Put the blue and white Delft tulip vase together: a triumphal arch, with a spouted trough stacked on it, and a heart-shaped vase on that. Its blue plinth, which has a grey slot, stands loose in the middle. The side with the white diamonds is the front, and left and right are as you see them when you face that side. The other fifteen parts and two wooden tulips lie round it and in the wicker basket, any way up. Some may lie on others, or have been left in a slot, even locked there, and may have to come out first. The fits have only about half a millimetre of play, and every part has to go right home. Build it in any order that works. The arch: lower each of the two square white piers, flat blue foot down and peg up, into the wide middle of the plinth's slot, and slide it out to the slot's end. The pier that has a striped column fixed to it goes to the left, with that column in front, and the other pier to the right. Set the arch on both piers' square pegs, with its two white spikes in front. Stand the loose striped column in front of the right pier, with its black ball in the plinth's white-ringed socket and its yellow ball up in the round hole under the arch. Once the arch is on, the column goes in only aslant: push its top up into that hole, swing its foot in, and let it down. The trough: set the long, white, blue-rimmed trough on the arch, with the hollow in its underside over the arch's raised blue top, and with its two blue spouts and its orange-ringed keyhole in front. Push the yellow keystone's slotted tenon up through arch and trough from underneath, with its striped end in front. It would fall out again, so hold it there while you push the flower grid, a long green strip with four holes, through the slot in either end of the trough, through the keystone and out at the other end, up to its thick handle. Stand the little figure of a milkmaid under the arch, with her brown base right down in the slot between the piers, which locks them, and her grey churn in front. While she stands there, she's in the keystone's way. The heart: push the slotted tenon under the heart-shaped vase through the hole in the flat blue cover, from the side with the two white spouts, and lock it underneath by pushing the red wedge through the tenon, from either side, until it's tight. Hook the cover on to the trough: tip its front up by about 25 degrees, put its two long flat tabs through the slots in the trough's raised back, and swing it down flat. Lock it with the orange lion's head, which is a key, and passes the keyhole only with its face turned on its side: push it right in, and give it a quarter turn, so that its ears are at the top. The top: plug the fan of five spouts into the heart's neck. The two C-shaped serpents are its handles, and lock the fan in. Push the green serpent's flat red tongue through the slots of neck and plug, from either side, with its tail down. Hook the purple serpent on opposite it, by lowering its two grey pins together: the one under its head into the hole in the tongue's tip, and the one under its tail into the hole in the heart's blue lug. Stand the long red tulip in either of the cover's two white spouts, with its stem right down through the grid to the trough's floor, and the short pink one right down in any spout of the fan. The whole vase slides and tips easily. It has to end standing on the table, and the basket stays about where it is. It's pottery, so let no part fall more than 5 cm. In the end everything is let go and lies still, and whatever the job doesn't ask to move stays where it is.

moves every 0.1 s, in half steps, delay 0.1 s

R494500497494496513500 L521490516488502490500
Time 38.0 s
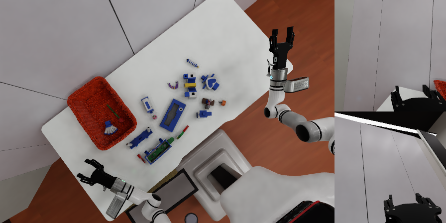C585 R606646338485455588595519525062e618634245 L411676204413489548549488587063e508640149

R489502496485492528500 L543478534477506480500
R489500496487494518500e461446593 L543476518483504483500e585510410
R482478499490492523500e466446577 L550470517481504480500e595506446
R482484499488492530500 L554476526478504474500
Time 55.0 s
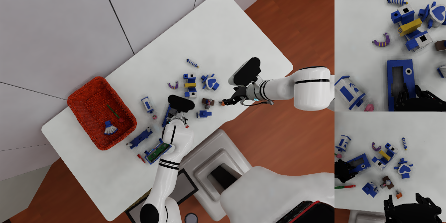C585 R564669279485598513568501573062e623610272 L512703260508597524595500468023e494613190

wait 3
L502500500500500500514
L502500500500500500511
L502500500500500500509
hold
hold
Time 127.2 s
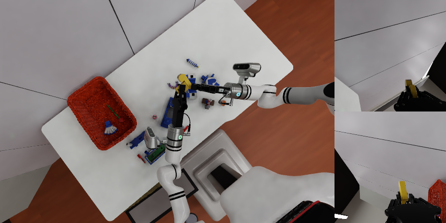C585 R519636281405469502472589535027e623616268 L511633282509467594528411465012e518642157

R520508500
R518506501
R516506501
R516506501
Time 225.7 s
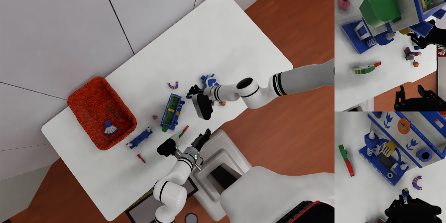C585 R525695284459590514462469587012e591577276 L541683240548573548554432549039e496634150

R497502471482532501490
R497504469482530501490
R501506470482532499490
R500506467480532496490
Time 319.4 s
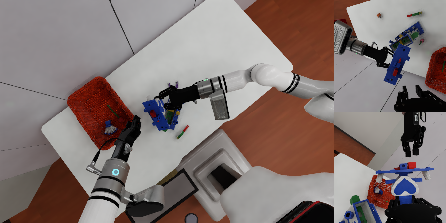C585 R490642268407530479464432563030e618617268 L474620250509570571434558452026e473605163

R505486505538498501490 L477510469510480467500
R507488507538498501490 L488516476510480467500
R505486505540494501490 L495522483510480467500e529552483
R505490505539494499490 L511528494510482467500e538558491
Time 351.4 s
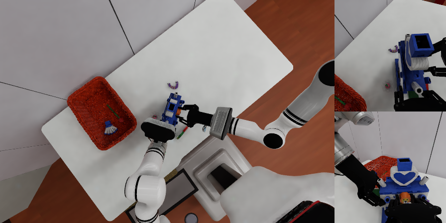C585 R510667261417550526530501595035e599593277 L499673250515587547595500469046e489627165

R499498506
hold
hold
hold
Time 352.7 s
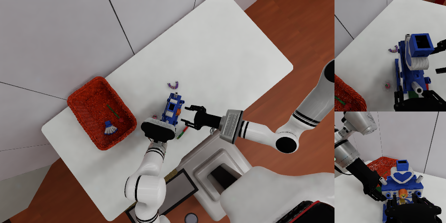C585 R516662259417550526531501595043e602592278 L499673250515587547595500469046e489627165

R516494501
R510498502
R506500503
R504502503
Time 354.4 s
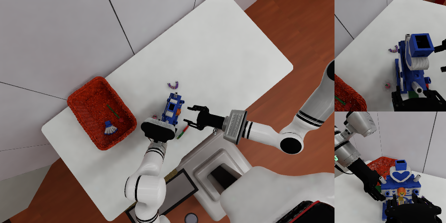C585 R518662259418550527531501595043e603592279 L498673250515587547595500469059e489627165

hold
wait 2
L497488493
L496476487
L492458478
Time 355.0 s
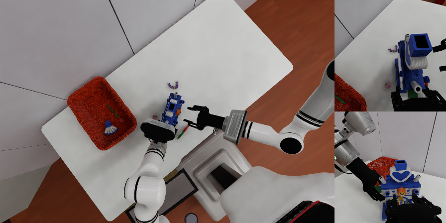C585 R518662259418550527531501595043e603592279 L498671248515587547595500470061e488626165

L489444472
L491464484
L495488495
L500498498
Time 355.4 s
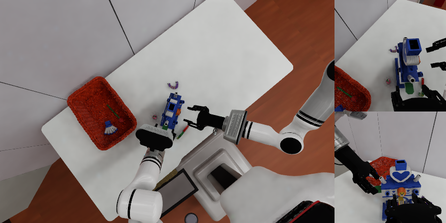C585 R518662259418550527531501595043e603592279 L497664245515587547595500469061e485624164

hold
hold
L485498503504514511477
L468498506506526521477
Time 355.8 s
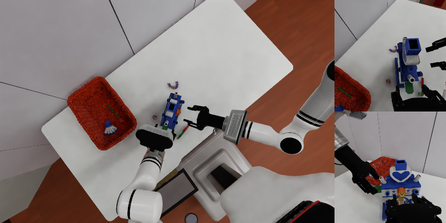C585 R518662259418550527531501595043e603592279 L496664245515587547594502467057e485623164

L458498507506528523486
L458496509506528523500
L460496509506528523500
L460496507506528523500
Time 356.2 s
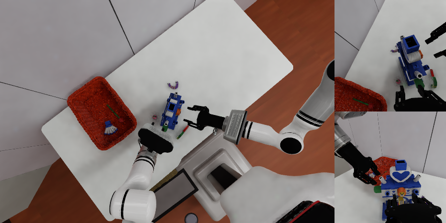C585 R518662259418550527531501595043e603592279 L489664246510587549583519448039e482620162

L460496507506528521500
L460498507506528521500
L458500507506528523500
L459500505504528523500
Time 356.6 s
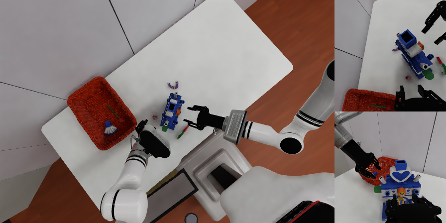C585 R518662259418550527531501595043e603592279 L481663248507586551564536432039e479617160

L459500505504526523500e494494497
L458498507504526525500e496496497
L460500509504526525500
L460500509504528525500
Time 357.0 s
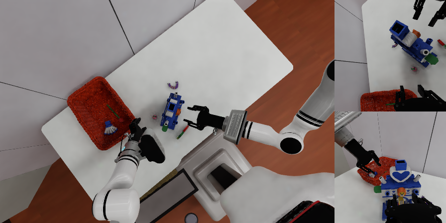C585 R518662259418550527531501595043e603592279 L473663250503585553540547422039e477615159

L458498507504528525500
L458498507502526523500
L460500507502526523500
L460500509502528525500
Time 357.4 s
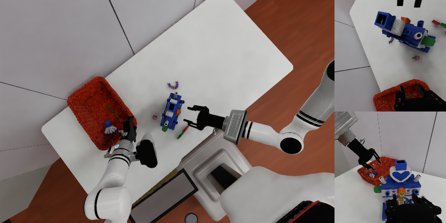C585 R518662259418550527531501595043e603592279 L464663251498584555509555417039e475612158

L460500507502528525500
L460500507502526525500
L460502507501526527500
L460502509501526527500
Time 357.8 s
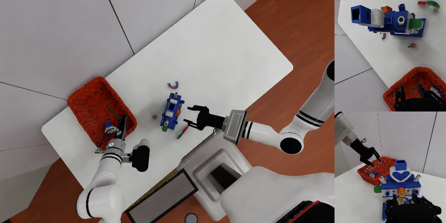C585 R518662259418550527531501595043e603592279 L457663253495583556483554418039e474610158

L460504509500526524500
L460504507500526524500
L460504509499526526500e501500506
L460506507499526526500e503502507
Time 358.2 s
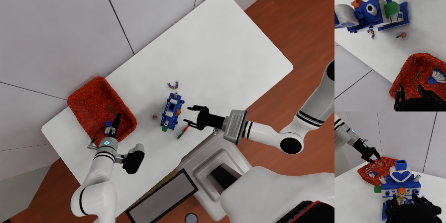C585 R518662259418550527531501595043e603592279 L447664254489581557453547425039e473609158

L464510510500526524500
L464512510500526524500
L462512509497524526500
L462514507497524526500
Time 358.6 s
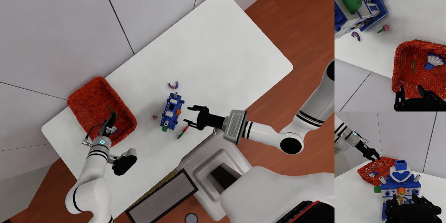C585 R518662259418550527531501595043e603592279 L440666256486580559433536436039e474609159

L462514509497526526500
L462518507497524526500
L468516510498522524500
L474516508497518518500
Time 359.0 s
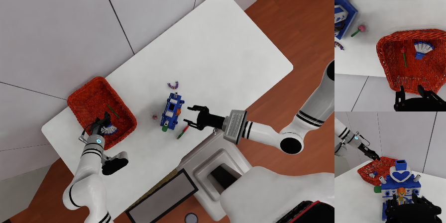C585 R518662259418550527531501595043e603592279 L432669257482578560415519450039e474608161

L480512509498516514500
L489506506499508508500
L491506504501506506500
L489506504500510510500
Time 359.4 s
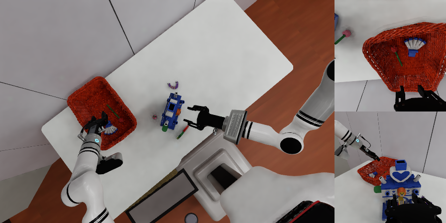C585 R518662259418550527531501595043e603592279 L428671258480577561409509459039e474608163

L489508502499508508500
L489508504499508508500
L489506506499508508500
L491506504501506508500
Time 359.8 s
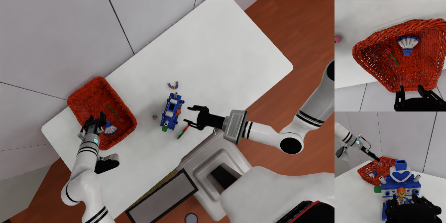C585 R518662259418550527531501595043e603592279 L425673258479576561406502465039e474608164

L497502506
L500504500
hold
hold
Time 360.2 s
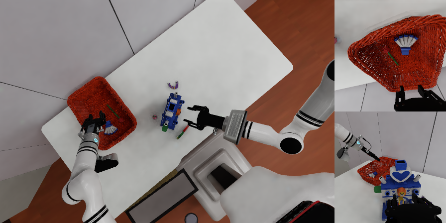C585 R518662259418550527531501595043e603592279 L425673259478575562406500467039e475609164

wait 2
L505528485498500500500
L512554470
L511544475
L511542475498500498500
L511550472
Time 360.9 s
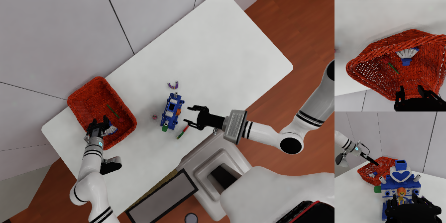C585 R518662259418550527531501595043e603592279 L426681255478576561406500467039e476612161

L511542475
L509540481
L509540485500502500500
L509544481
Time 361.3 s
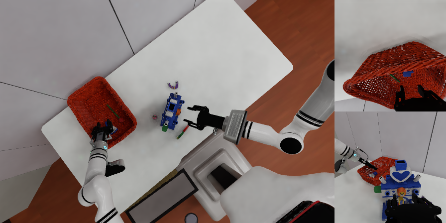C585 R518662259418550527531501595043e603592279 L428689251478576561405499468039e478616158

L502530500
L498524512
L498516520
L499512518
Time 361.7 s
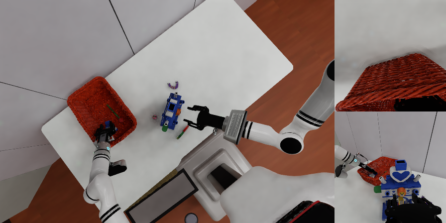C585 R518662259418550527531501595043e603592279 L427696250479577561405499468039e480618161

L499506514
L502504513
L499506514
L499508514
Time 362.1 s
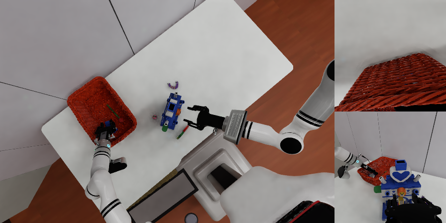C585 R518662259418550527531501595043e603592279 L427698252479577561405499468039e481617166

L499508514
L502504511
L503498509
L501498506
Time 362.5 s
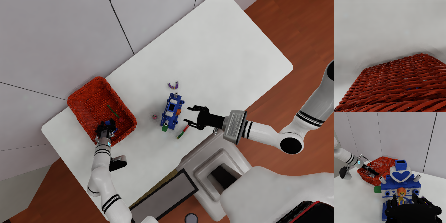C585 R518662259418550527531501595043e603592279 L427700253479577561405500467039e481616169

L501498504
L501498504
hold
hold
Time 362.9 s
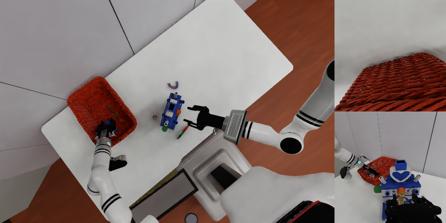C585 R518662259418550527531501595043e603592279 L427700253479577561405500468039e482616170

L501496504
L501496504
hold
L500500500498500500461
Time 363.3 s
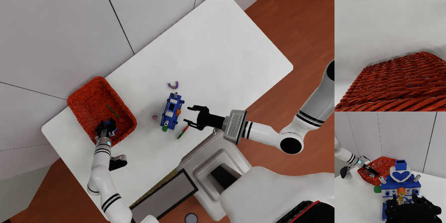C585 R518662259418550527531501595043e603592279 L427699254479576561405500467039e482616170

L500500500498500500461
L500498500500500500476
L500500500500500500479
L498500498500500500479
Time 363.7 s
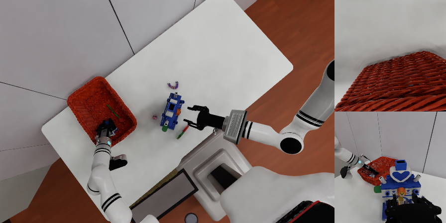C585 R518662259418550527531501595043e603592279 L427699254479577561406500467022e481616170

L498500498500500500479
L500480500
L500462500
L494442497
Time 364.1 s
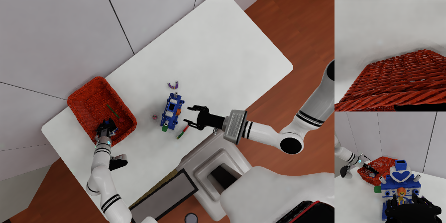C585 R518662259418550527531501595043e603592279 L428697254480577561406501467022e481616168

L493430493
L491424494
L491426492
L493456495
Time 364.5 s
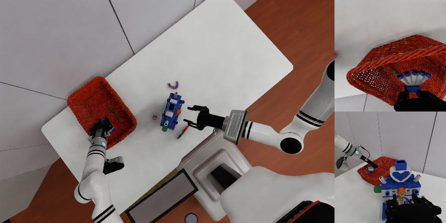C585 R518662259418550527531501595043e603592279 L428681254480576561406502467022e476613161

L493486495
L497502495
L497500495
hold
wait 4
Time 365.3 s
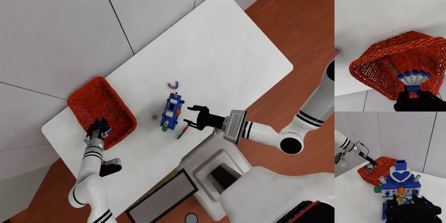C585 R518662259418550527531501595043e604593279 L427679254479577561405500467022e475611160

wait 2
R505480517501508514493 L524488512502490488490
R512460535503514529493 L548474525506478477490
R512478523501510518488 L535478522504490487490
R510478522501512518491 L533478520504490489490
R510462532503516531495 L546470525506478479490
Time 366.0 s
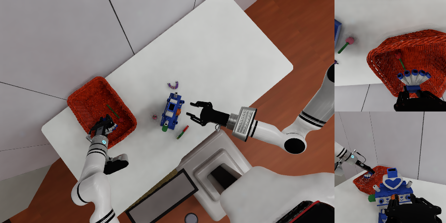C585 R520654265413535535539505592030e610598278 L434675257482577561412515454022e475611160

R510478522501510518500 L537476523504490489490
R511478520501508518500 L537480523504490487490
R510460532503512531500 L550472527506480477490
R510478522503510519500 L538476525504490487490
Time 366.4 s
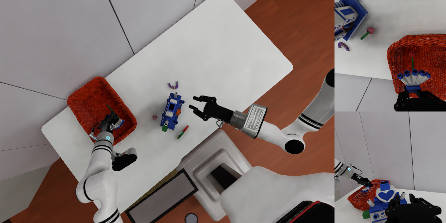C585 R522647272411517543546512588029e616605276 L443670262485577561423529444022e475611161

R509476520500508520500 L537476523504490489490e511510518
R511460530500512533500 L548470527506478479490e514512523
R510478522503508519500 L544480526505490485490
R509476520502506521500 L540480524504490487490
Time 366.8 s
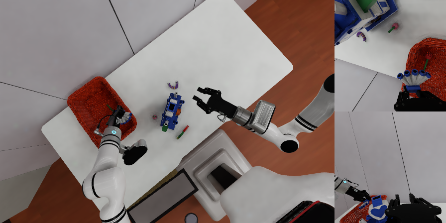C585 R524642277413504549549518586029e619609273 L450666265486577562432538438022e477612164

R512460533503510531500 L550472527504478476490
R510476522503508519500 L542474528504490487490
R509476520502506521500e492514490 L538476525504490487490
R513462531502508533500e488520486 L548472527504480476490
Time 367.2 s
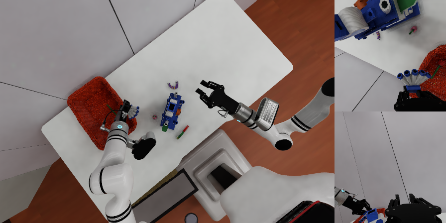C585 R527636282416488553550525583029e620613271 L457662269489577562445547431022e478612168

R507474518502506521500 L542476526504490487490
R507474519502504521500 L540476524504490487490
R512460533504506533500 L550472525504480478490
R508474522504506521500 L540476526502490486490
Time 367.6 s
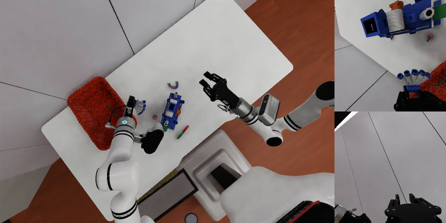C585 R529627290424468557547535581029e618616268 L467656274492577563465557426022e480612173

R507476518502504521500 L542476524502490486490
R513462531504506533500 L550470527502480476490
R509476520504506521500 L542476524504490487490e521504530
R500496500 L540476524502488486490e523504531
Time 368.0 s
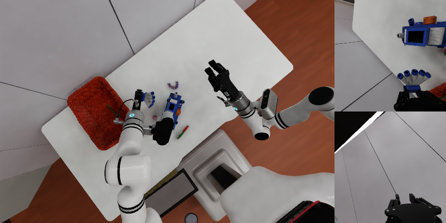C585 R531622294433455559544540581029e616620265 L474651278494576564479562424022e483611179

L554474526502480476490
L542476524503490484490
L541478522501490486490
L550472527502480476490
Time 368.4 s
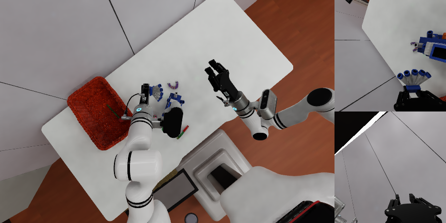C585 R531622294433455559544540581029e615620265 L481647282496577564499564423022e486611184

L542476524502490486490
L541480522501490486490
L550472527502480476490
L541478522502490486490
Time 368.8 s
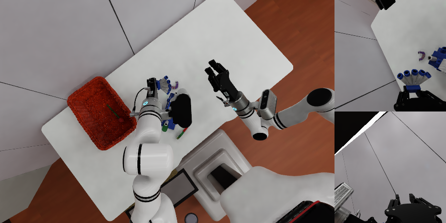C585 R531622294433455559544540581029e615620265 L491641287500576565519564425022e490608190

L541480520501490486490
L550472525500478476490
L543476522501488486490e529490530
L543480522501490486490e530488528
